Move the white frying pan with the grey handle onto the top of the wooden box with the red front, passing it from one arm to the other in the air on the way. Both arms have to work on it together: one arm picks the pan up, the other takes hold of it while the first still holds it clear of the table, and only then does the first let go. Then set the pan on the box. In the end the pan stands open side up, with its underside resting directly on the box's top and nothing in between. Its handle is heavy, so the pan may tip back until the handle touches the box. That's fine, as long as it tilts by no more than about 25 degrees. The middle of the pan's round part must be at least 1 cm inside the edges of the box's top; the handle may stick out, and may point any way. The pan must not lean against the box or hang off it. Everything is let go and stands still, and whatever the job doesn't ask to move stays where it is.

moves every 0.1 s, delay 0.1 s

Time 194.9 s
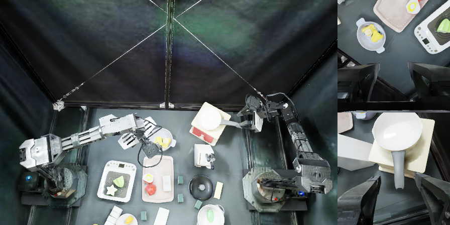C564 R583768365429570512526510596051 L474750332504599511576490564045

R502491503
R501492504
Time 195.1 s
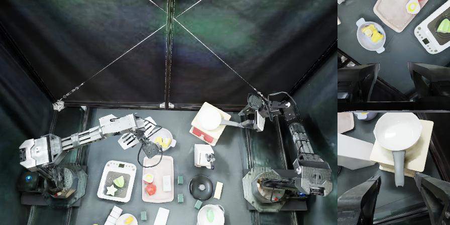C564 R584767365429570512525510596051 L474750332504599511576490564045

R501492504
R501492504
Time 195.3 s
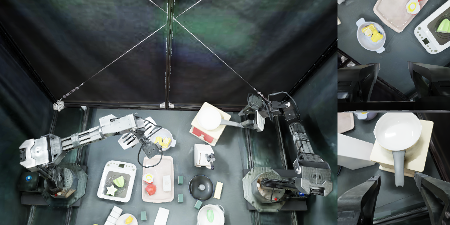C564 R584767365430570512525509596051 L474750332504599511576490564045

R501494502
R501496501
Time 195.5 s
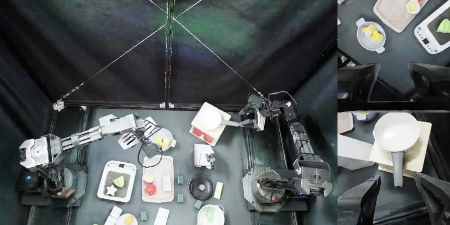C564 R584766365430570513525508596051 L474750332504599511576490564045

R501498501
hold
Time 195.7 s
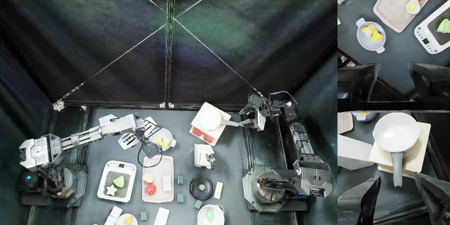C564 R584765365430570513526507596051 L474750332504599511576490564045

hold
hold
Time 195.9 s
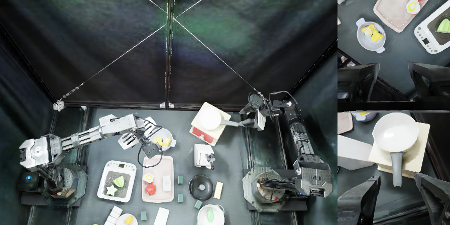C564 R584765366430570513526507596051 L474750332504599511576490564045

hold
hold
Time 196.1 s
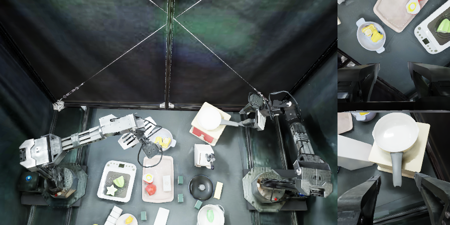C564 R584765366430570513526507596051 L474750332504599511576490564045

hold
hold
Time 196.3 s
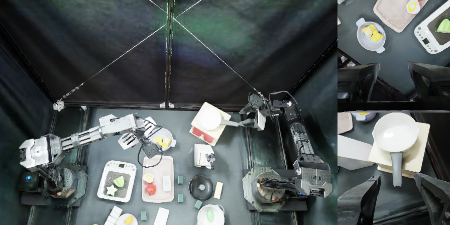C564 R584765366430570513526507596051 L474750332504599511576490564045

hold
hold
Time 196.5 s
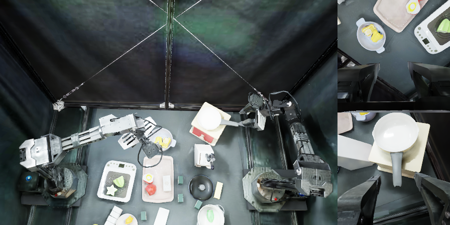C564 R584765366430570513526507596051 L474750332504599511576490564045

hold
hold
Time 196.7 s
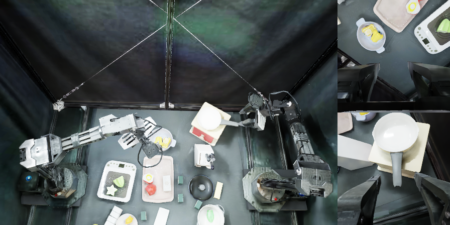C564 R584765366430570513526507596051 L474750332504599511576490564045

hold
hold
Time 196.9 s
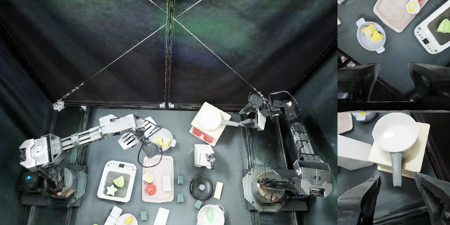C564 R584765366430570513526507596051 L474750332504599511576490564045

done
